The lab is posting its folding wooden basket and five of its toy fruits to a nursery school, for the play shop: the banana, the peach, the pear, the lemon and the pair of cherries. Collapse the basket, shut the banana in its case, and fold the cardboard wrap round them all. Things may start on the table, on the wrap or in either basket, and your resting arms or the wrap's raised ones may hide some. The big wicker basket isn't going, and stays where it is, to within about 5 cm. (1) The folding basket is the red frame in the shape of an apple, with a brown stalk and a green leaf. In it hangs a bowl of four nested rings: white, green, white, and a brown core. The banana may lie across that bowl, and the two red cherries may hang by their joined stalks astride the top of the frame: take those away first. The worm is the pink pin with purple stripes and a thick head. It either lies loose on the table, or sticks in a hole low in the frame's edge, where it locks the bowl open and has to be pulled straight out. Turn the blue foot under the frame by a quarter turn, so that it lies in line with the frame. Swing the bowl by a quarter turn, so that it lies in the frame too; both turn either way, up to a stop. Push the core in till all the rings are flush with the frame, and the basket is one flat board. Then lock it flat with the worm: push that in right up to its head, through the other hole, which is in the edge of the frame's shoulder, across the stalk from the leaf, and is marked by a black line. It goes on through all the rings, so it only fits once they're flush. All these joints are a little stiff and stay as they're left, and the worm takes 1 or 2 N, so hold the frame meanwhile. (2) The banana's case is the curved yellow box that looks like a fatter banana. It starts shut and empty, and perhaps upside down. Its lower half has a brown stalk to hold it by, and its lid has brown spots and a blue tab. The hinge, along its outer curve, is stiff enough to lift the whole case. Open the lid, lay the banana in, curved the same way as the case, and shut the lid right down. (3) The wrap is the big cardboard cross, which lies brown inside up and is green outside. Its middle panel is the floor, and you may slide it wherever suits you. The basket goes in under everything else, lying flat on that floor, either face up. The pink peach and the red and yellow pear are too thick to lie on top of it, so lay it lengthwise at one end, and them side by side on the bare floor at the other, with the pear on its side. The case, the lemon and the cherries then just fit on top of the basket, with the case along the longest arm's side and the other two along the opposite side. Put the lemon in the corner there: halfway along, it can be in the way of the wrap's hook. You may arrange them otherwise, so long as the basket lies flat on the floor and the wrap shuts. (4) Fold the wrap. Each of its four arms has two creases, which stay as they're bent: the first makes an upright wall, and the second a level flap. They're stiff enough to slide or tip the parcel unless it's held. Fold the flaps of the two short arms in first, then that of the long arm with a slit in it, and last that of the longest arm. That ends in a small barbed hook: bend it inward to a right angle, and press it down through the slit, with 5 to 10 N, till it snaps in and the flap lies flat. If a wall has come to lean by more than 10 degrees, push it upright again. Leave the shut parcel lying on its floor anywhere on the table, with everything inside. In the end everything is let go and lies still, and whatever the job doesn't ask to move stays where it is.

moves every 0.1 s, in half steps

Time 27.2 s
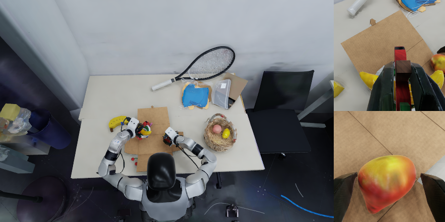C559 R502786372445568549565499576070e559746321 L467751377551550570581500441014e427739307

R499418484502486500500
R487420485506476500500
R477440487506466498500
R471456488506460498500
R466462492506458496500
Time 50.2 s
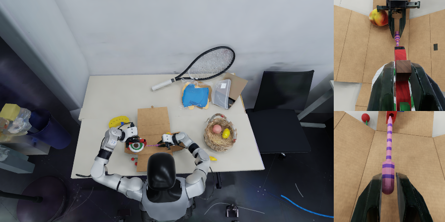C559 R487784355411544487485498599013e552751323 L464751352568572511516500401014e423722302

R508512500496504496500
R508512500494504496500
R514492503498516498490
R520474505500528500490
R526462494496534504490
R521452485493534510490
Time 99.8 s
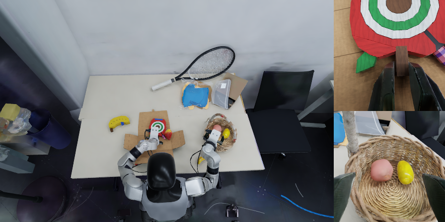C559 R577756365550538578585495448073e562763298 L485790372507580559599500489013e446753318

L500502500498500500488
L500502498498500500488
hold
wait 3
R509512515498490502500 L498492498502500500490
R518524529494482504500 L492484500
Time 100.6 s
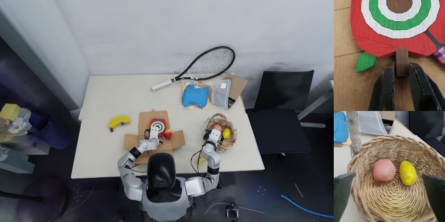C559 R577757366546539580587495452073e563763297 L485790372507581559599500489013e446753318

R528532536492480504500 L490474501506506498490
R526534538492480506500 L488464505508508496490e490504491
R526532538494480506500 L492456508512512497490e490504491
R526530538494480506500 L489452509514516497490
R528532536494480506500 L483450519514522499490
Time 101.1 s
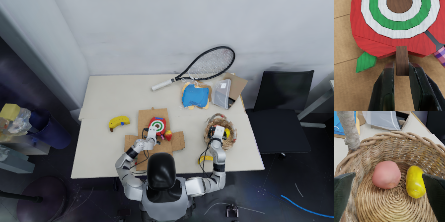C559 R582764374531546583594496467073e569757296 L482784372514578561598499479013e443752316

R528532536494480506500 L483454523512530499490
R530530538494480506500 L486464529510532499490
R528526540494480504500 L482476529506530498490e488472505
R528524536494482504500 L482484527504528500490
R528524534496482504500 L479488525504526500490
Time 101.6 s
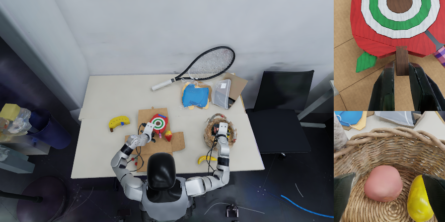C559 R587771382515552584599499483073e573750300 L480779375530576558590498456013e439746317

R528522530496484504500 L474484527508524500490
R526520528496486502500 L479488521506526502490
R519510517498492500500 L479488517506528500490
R514504507 L477488517506528500490
R506494502 L473490510506530502490
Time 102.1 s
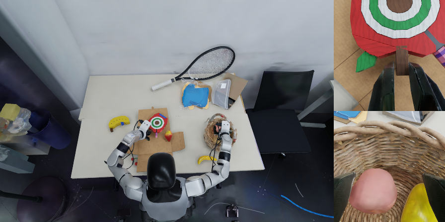C559 R590776386507555583600500491073e572747306 L475778377542576550578498438013e436740317

R504488504 L475488509506532502490
R504486504 L472490502508536502490
R504486504 L468492498508538502490
R502488504 L465492490508542502490
R502490504 L465492484506546502490
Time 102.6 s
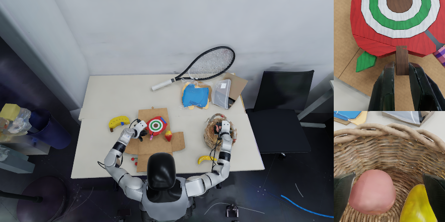C559 R591775386507555584600500491073e572747306 L470778375555575536557498418013e433736316

R502492502 L465494476506548502490
R502496502 L464496470506548502490
L464496464506544502490
L468500464506538502490
L474500470506530502490
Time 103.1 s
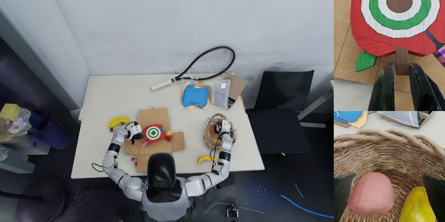C559 R591774386507554584600500491073e572746306 L464779367564575517527499404013e431736314

L479498477504524502490
L481498481504518502490
L483498485504514502490
L485498485504512500490
L487498487502512500490
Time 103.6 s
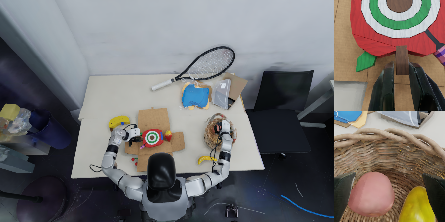C559 R591774386508554584600500491073e572746306 L461779362565575509513500401013e430736312

L487498489502510500490
L487498489502510502490
L490500493502508502490
L490498497
L490498501
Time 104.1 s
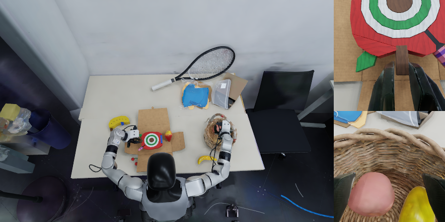C559 R591775386508554584600500491073e572746306 L460780360565575504507500400013e430737312

L494496504
L494496504
L492498504
L496496504
L498496502
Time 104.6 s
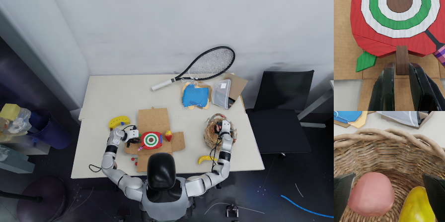C559 R591774386508554584600500491073e572746306 L460780360565576505507500400013e430737312

L498498502
hold
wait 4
R486510497490486495500 L500520500
R474518493482474493500 L500542502502500498490
R475532491477466489506 L498560500
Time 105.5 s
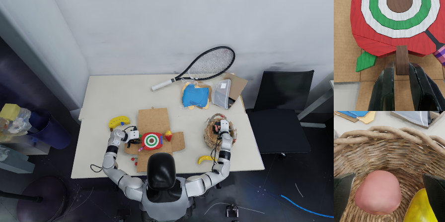C559 R588776386500558582600498502074e572745307 L460784360566575505506501400013e431739313

R479540487475466489506 L494564502
R489548489477470489500 L492550502
R499548490479474489500 L494540500
R505546490484484491500 L492524498
R503546488488490495500 L494516496
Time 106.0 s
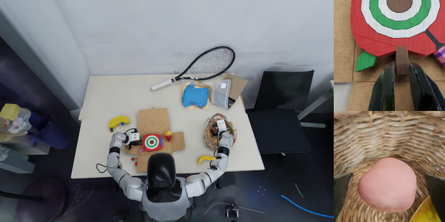C559 R585784385489568572597493522079e570742313 L460791361566575506507502400013e434744315

R500530492494496498500 L496510494498502502520
R500514498 L498508494498502502520
R500510494 L498508494498502502515
R500510494 L496508494
R500510494 L496508494
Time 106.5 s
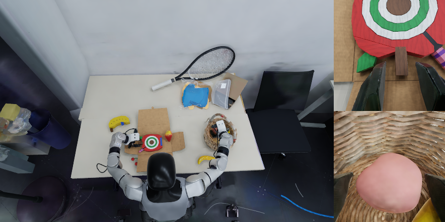C559 R585785385488569572597492524079e569743314 L459792361566575506507503400032e435744315

R500510494 L498506496
R500508494 L500504496
R500508496496502502464
R500508496496500502464
R502504498498500500477
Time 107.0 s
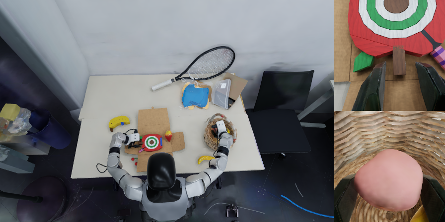C559 R585786385488570571597493523059e569743314 L459793361566575506506502400032e435744315

R500500500500500498484
R500500500500500500485
R500500500500500500485
L488472499
L478444501500498500500
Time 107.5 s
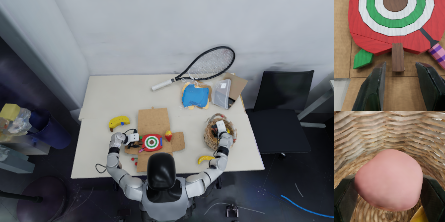C559 R585786385488570571597493524058e569743314 L457791360565576505506502400032e434743314

L482438501
L481448521502484494500
L468458538502468492500
R502478496 L457464552504456492500
R502454492502498500490 L451470553504452494500
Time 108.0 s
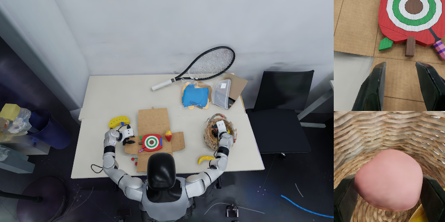C559 R586786383489571569597492523058e570742312 L450782365564575517524502403032e431738313

R493436490510494503490 L451472551506452494500
R480420493522488503490 L451472549508452494500
R466410492530482506490 L451472545508452494500
R459400490536478508490 L453472545508452494500
R466418500530484508490 L470478532506468494500
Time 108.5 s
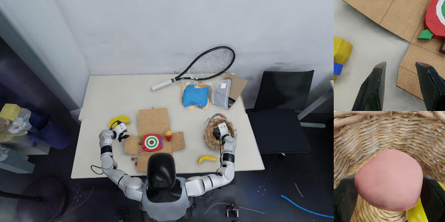C559 R583775377481564574595492531058e577741301 L440778374555573541555504417032e430736312

R466412500532484506490 L472480528506470494500
R466406494536482506490 L466478528508466494500
R471416488532484504490 L471478524506470496500
R455416489528484508490 L473480522506470494500
R443418483523484511490 L471484522506468494500
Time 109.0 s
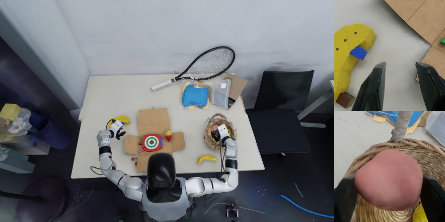C559 R576764373470551580592492539058e579740293 L433775379545571555573506432032e429735311

R443430479519484511490 L473480522508470494500
R437446480511488513490 L473484518508470496505
R429460478505490514490 L471486518508470496505
R423474474499490516490 L473486516508470494500
R421486475499492512490 L473486516508470494500
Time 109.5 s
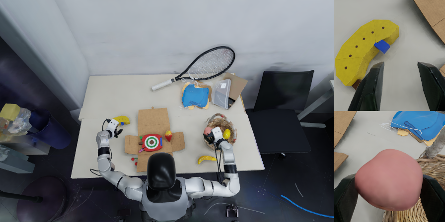C559 R562758367459547578589500546058e580740287 L426773382532567567586507450036e427735309

R421494479500494508490 L471486514508468494500
R419502479500494504490 L473488514508468494500
R421510481500494500490 L473490512508468494500
R421520485500496498490 L473492510510468495500
R423520487500496498490 L473492508510470497500
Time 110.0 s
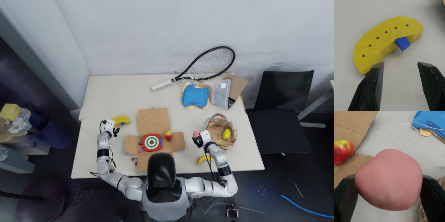C559 R545762363456549576587502549058e578745287 L420774384517564575596507473036e426735307

R423524486498496498490 L475492509510470495505
R423526486498496496490 L475494509510468495505
R427526486 L476496507510468495500
R425528484498496496490 L478498505512468495500
R425530484498496496490 L478500503512468495500
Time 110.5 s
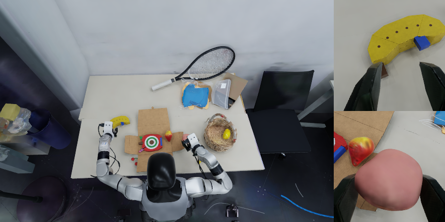C559 R529768361457551574586500551058e574751292 L415776384499560580600506496041e425738304

R425530484498494496490 L480500503512470495500
R425530484498496496490 L482502503514470495500
R425530484498496496490 L482508501514470495500
R429528484498496496490 L484508499514472495500
R453518489 L488498501512480497500
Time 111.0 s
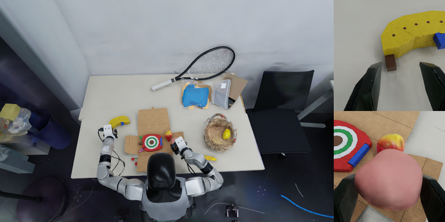C559 R513775357455555571584500554058e566759299 L411781382483556581598504518041e425742301

R460514492 L490498501510484497500
R464512494500498498490 L490502501508484496500
R462510494 L492504500508484496500
R470508496 L492500500508486496500
R474506496 L494498502508490498500
